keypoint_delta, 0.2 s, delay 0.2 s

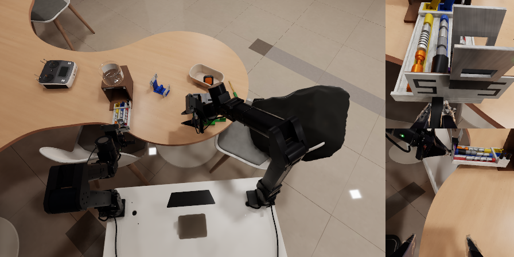R -45 768 454, -89 46 -3, -2 1 100, 44. L -351 884 436, -9 52 85, 99 0 10, 10. Camera 927, -1 88 47, 100 1 0

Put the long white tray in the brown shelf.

R500500500500500496500500505 L487493503491492504511492507
